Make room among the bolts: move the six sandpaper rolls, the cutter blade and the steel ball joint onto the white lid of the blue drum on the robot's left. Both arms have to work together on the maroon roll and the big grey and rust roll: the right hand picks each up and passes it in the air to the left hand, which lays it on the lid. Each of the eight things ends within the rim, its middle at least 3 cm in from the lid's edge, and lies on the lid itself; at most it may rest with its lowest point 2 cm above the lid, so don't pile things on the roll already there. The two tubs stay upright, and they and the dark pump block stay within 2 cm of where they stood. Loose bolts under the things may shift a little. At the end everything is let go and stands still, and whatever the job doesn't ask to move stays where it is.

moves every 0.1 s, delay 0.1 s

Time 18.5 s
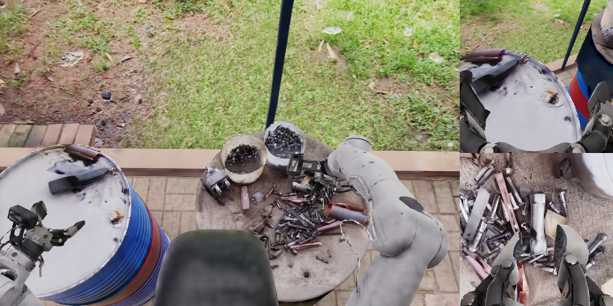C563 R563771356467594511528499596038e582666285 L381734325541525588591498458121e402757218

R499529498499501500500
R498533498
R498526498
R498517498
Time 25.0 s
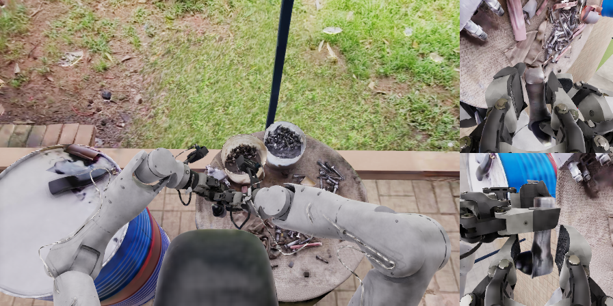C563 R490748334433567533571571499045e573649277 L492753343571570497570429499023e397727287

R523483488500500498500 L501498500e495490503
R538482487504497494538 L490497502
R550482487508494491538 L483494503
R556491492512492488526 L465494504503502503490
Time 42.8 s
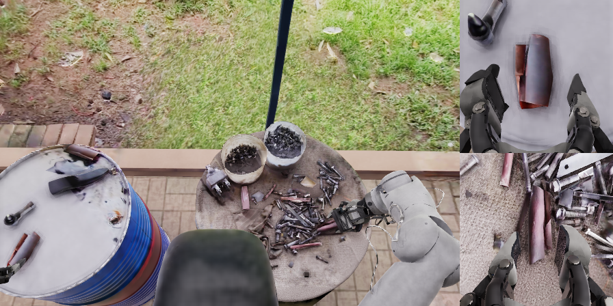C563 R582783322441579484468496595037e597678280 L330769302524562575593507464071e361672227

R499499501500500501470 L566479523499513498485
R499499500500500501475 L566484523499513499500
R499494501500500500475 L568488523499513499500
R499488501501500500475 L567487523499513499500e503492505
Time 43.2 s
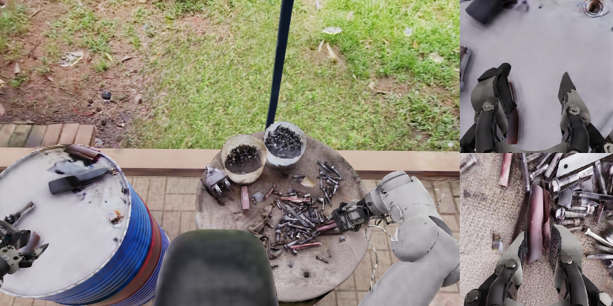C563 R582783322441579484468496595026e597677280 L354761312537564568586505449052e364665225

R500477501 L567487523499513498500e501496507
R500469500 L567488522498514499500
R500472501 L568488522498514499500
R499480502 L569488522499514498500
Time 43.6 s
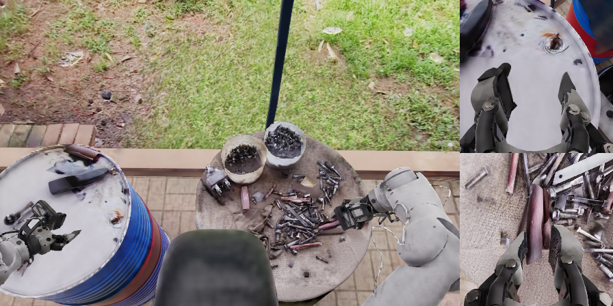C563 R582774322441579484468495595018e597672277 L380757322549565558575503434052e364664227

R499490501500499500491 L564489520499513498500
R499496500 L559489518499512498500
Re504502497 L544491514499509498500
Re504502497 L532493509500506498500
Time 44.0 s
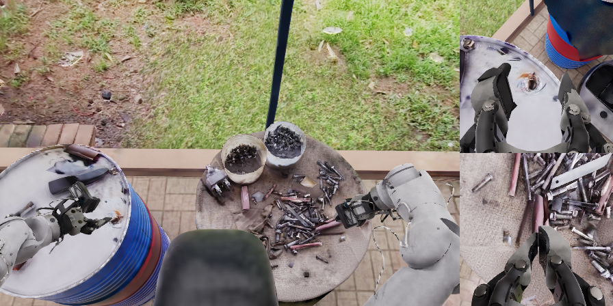C563 R582771322441579484468495595000e597670276 L403753331558566548563500422052e361672231

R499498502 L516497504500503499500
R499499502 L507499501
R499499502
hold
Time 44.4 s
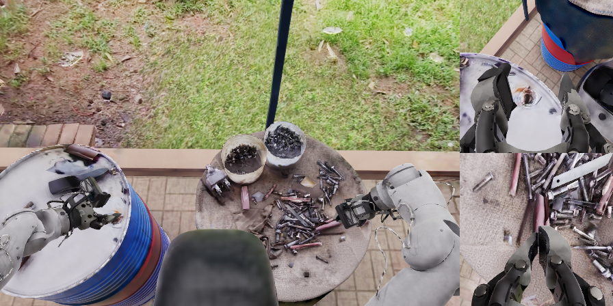C563 R582771322441579484468495595000e598670275 L409752333561565545560500420052e360676233

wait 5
R498500499502500501540
R497500498504499501540
R497499498503499501533
R499499499501500501514
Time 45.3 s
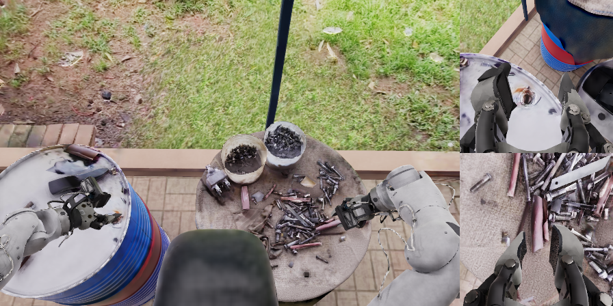C563 R581770322440579486467491594039e599670274 L409752333561565545560500420052e360676233

hold
hold
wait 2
R500509501
R500519502
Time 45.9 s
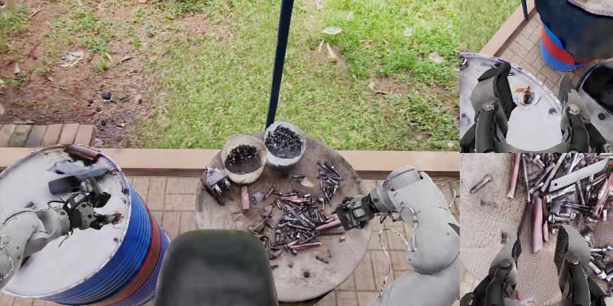C563 R581771322440579486467491594042e599671275 L409752333561565545560499420052e360676233

R500528503
R500532504
R500526502
R499517500
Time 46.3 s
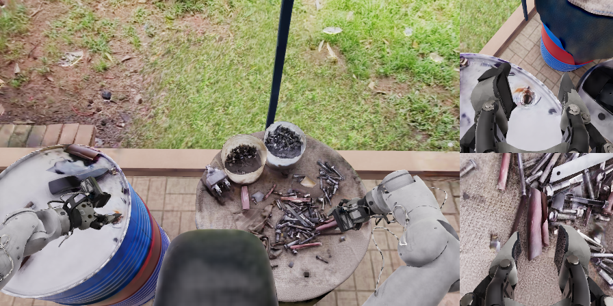C563 R581781323439578487467491594042e599677278 L409752333561565545560499420052e360676233

R499507501500500500460
R499502501500500499460
R500503499499500499471
R500503498499499499474
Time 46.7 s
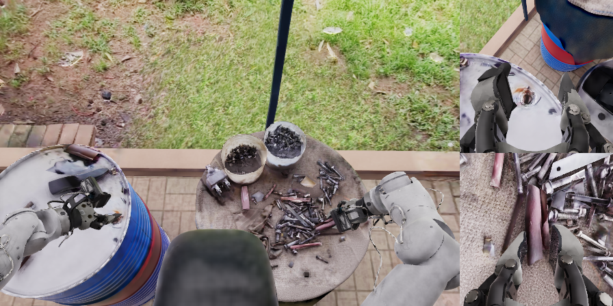C563 R581783324439578487468490594027e599679279 L409752333561565545560499420052e360676233

R501503498500499499474
R501503498500499499474
R500503498
R500503498
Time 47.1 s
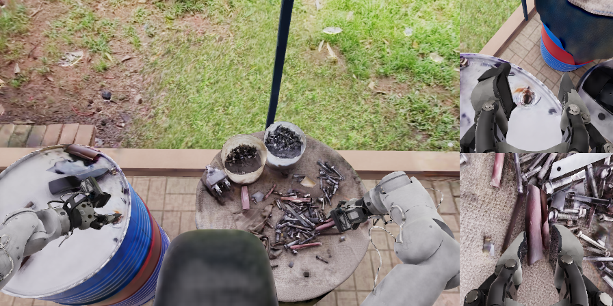C563 R581783324439578487467490594027e599679279 L409752333561565545560499420052e360676233

R501503498
R501503498
R500503498
R500503498
R501503498
R501503498
R500503498
R500503498
R501503498
R501497498
R501491498
R500479499
R499469500
R499473501
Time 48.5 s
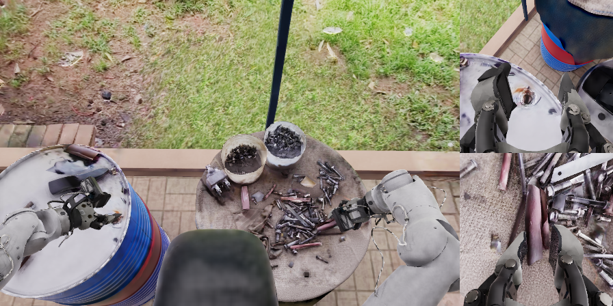C563 R581778323440579486467491594027e599675277 L409752333561565545560499420052e360676233

R500481502
R500491500
R500496500
hold
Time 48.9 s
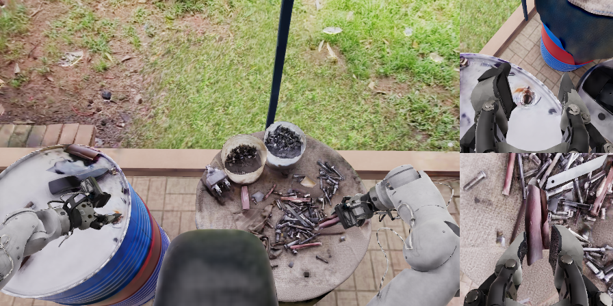C563 R581772324440579487467491594027e599671275 L409752333561565545560499420052e359676233

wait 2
R492494500499501500490 L505499499500502500500
R485488501500502500490 L510498498501504500500
R470476502501504500490 L520497497502508499500
R459467502500505500490 L529496496502512498500
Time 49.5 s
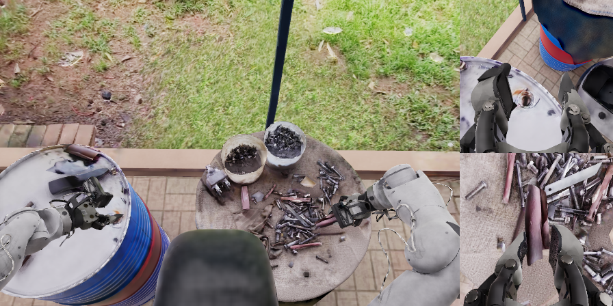C563 R577769324440579488470491595027e598667273 L412752332563565543556500417052e359678234

R446464503501505501490 L537494496503515497500
R440466504501506500490 L541493496504517496500
R435472503501507500490e467463497 L544492496504518496500
R434478503501507500490e458464502 L544492497504518496500
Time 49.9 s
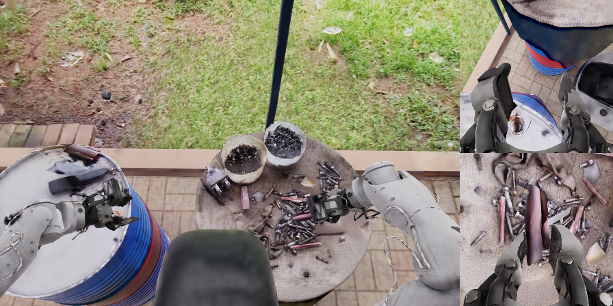C563 R551754325437578497483490598027e591654268 L429750330575561527533501406052e358692240

R436487500500507498490 L545491497504518496500
R435489500500507498490 L544491497504517496500
R432490500500506499490 L546491497504516496500
R432492501500506499490 L547493497504515497500
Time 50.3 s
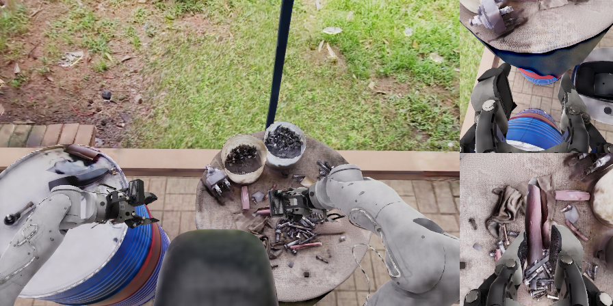C563 R528749326437578504494490599027e576644269 L445748328582557512511504401052e361707248

R432494500500505499490 L549494496503512497500
R432496500500503498490 L548495496502508499500
R438498500 L544497497501504499500e514509524
R444500500500499499490 L539497496
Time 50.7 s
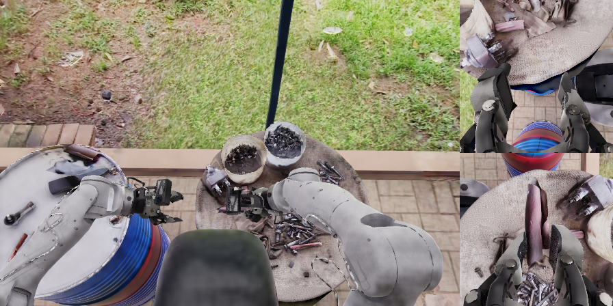C563 R501747326438578509503490599027e559639270 L464746328584554502497507400052e366713260

R460501502 L529499497
R473502500 L523499496
R488501501 L515499498
R495500500 L511499498
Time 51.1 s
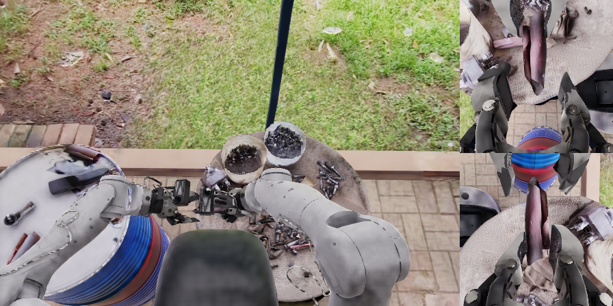C563 R487747326439578509503490600027e549639271 L475746327584554501496508400052e370715266

L505499500500500500460
L502499499500500500460
L500499500501500500460
L500499499501500500478
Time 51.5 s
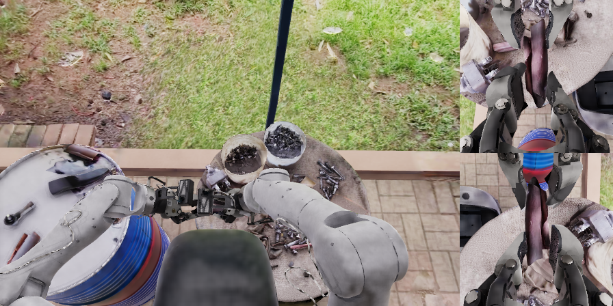C563 R487747326439578509502491600027e548639271 L477746327584554501496508400021e371716267

L501499499500501500480
L501500499500501500480
L501500498500500500480
L501500498
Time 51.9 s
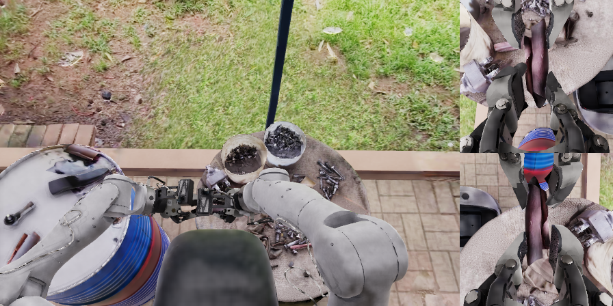C563 R486747326439579509502490600027e548639271 L477746328584554501496508400021e371716267

L501500498
L501499498
L501499498
L501500498
L501499498
L501499498
L501499498
L501499498
L501499498
L501500498
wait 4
R500500500500500500520
R500500500500500500520
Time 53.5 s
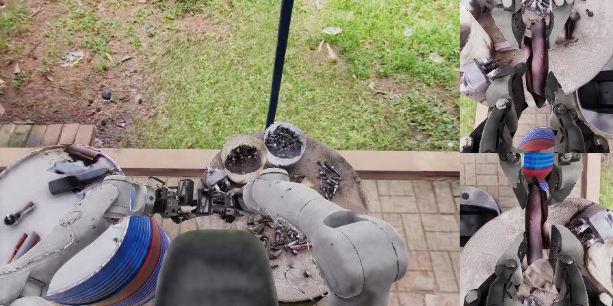C563 R486747326439579509502490600028e548639271 L477746328584554502497508400021e370716266

R508500499500500500516 L492500500
R517500497 L481500504
R536500496 L459502508500496501490
R549499494500501498500 L444504509500494501490
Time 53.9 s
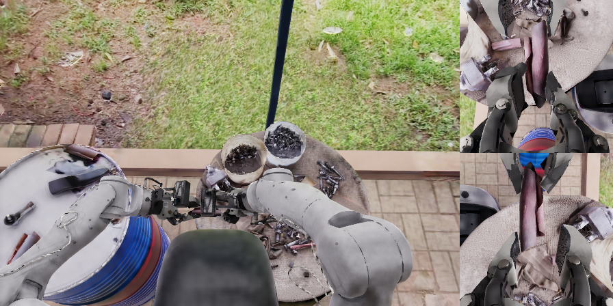C563 R491746326439578509501490599046e551639270 L473745326585553500495508400021e368714263

R559503488500500497472 L432508511500489502490
R562505484500499495472 L429510510500486502490
R562509479499499494482 L427512508500484502490
R559511477500498493500 L427513508499483502490
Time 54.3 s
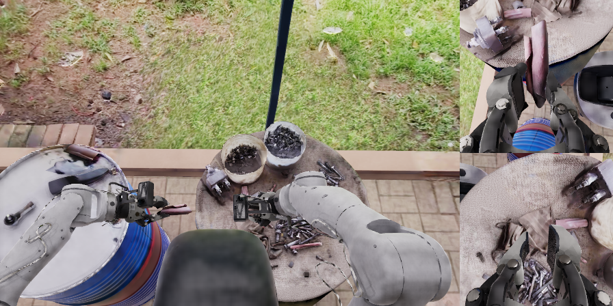C563 R517748321445583509498488599019e564637265 L444748328584553514512508401021e360701247

R558512475500498493500 L427513508499483503490
R558512475500498493500e530500480 L428513508499483503490
R558513475500498492500e530501480 L427514507499482503490
R558513476500498493500 L427514507500482503490
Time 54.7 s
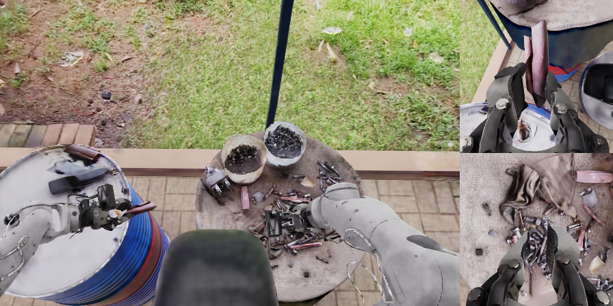C563 R539753314454588507492487599019e573636259 L420751329579553531532507405021e358689237

R556516476501498493500 L427513506499483503490
R555519477501498493500 L427512506499483502490
R539529483499499495500 L426512507500483502490
R525537491499500497500 L426512506499483503490e502488502
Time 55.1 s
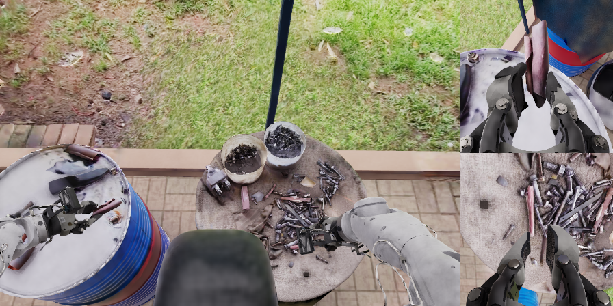C563 R561760307463593508486486598019e582638255 L392755330569554548553507415021e359681233

R511532494 L427511506499482503490e502491504
R503523496 L427512505499483503490
R500512498 L428515504500483502490
R499505498 L430518505500483502490
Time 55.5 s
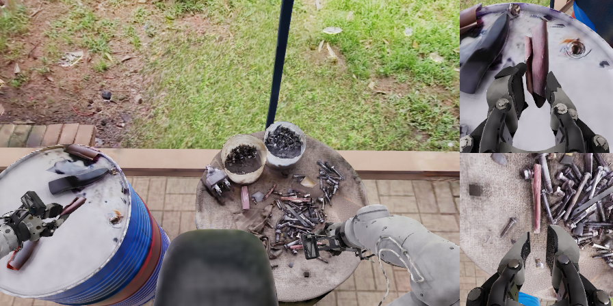C563 R566771306465593508486487598019e586643260 L364760332555556562571507430021e359680234

R499501498 L445532503499487502490
L458542503500491501490
L478542501500495501490
L490534500
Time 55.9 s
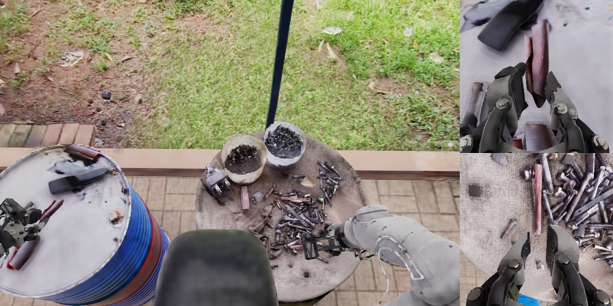C563 R566771306465593507486487598019e586644261 L344775332544556570582507443020e358692237

L496521501
L496515501
L495506501
L496501501
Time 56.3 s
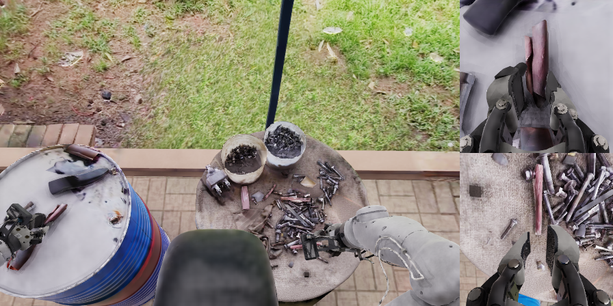C563 R566771305465593507486487598019e586644261 L344782332544557570582507443020e358698239

L495499501
L496499501
L496499501
L496499501
L496499501
L496499501
L497499501
L497499501
L497499501
L497499501
L497499501
L498499501
L498499501
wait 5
R501510501500501500500 L499499500500500500519
R501519502500502500500 L499499500500500500519
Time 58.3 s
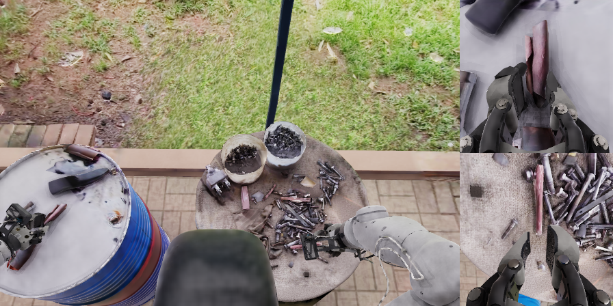C563 R566772305465593507486487598019e587645261 L343782332543557570582508444021e358698239

R501528503 L499492500500500500516
R500532503500502501500 L500485500
R500526502 L504470499499500500500
R500517500 L510459499497500499500
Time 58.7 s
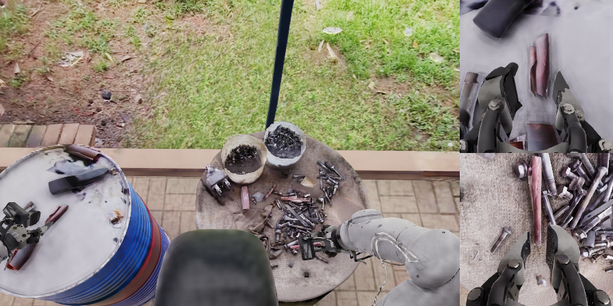C563 R566782307465593509488486598019e589651267 L343777332542557571582508444038e358694238

R501508501500500500482 L529459498493499498491
R501503500500500500482 L547465498490499497491
R501501501500500500491 L561475497487500496494
R501500501500500500493 L564483497486500497500
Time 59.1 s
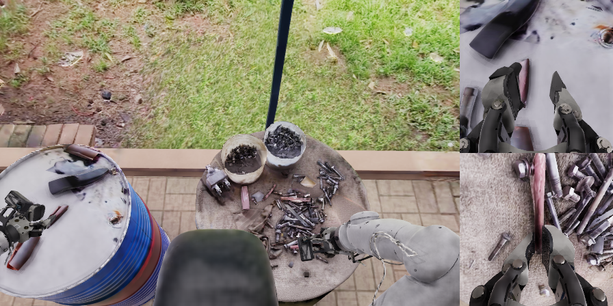C563 R566785307465593508488487598008e590653269 L356763332542564565584499446031e359678234

R500494501500500500493 L567486497486500496500
R500488501500500500493 L566487497486499496500e507478504
R501478501 L566487497486499497500e506484507
R501471500 L566489495486500497500
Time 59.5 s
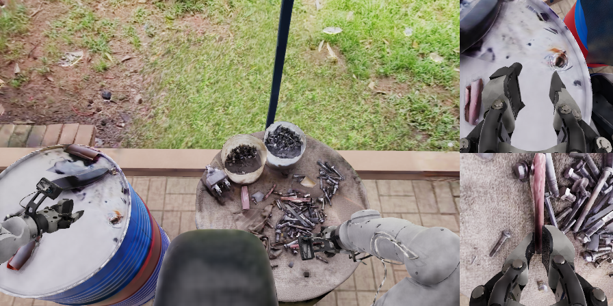C563 R566782307464593508488487598008e590651268 L381757333544573552586483451030e362669233

R501474502 L561488497488500496500
R502481502 L555489498489500496500
R502491501 L540493498492501497500
R501497500 L529495498495501498500
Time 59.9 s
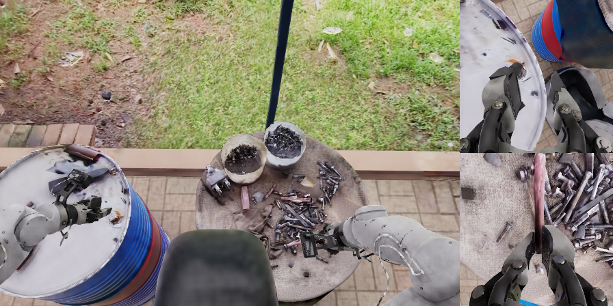C563 R566773307464593508488487598008e588646262 L403753333547579539585471456030e362669236

L514498499
L507499499
hold
hold
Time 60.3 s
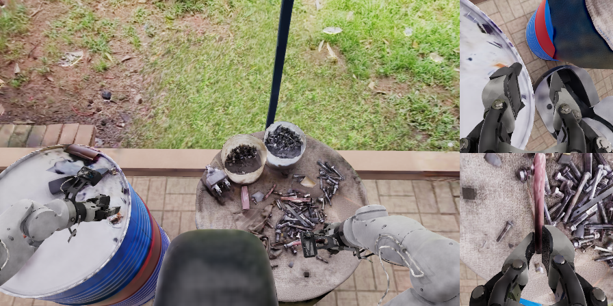C563 R566773307465593508488487598008e587645262 L408753332548580537585469457030e361673237

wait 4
R496495507499503501493 L505499500499500499500
R493490513498505503493 L510498500497499498500
R485481527497509505493 L519495501495499497500
R478475536496513508493 L526493501494499497500
R471473537494516509493 L531491502494499496500
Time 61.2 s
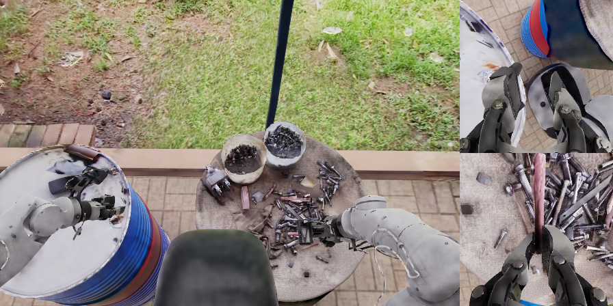C563 R561767313459591508501492600008e585644263 L413752332549581532585464461030e360676239

R482485521496510505493 L524493501496500496500
R480487519496511505493 L528494500493500496500e511471523
R469485519491519509493 L536493500490499496500
R461483520490521510493 L541492501490499497500
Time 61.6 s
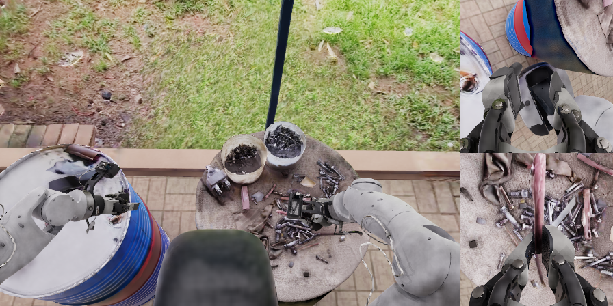C563 R550759323451587510524502597008e579643266 L425748333555579526582454466030e361676246

R461489511489521509493 L541493501490499496500
R461492507488521509493 L541491501490499496500
R459495501487520510493e478496506 L541491502489499496500
R459497498487520509493e484497503 L542491502490499496500
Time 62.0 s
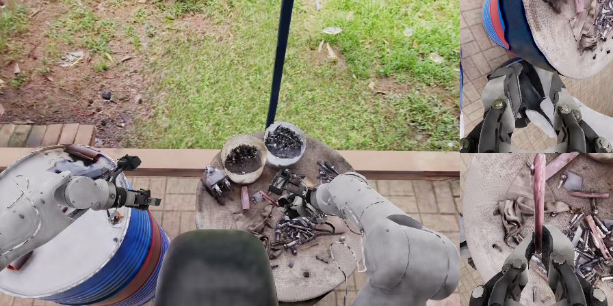C563 R534754328442580514553523582008e567641270 L443744334561578515579444476030e369664259

R457497496487521510493 L542491502490499496500
R457497496488521510493 L543491502490499495500
R457497495488521510493 L542491502490499496500
R457497494487521510493e499499499 L542491501489499496500
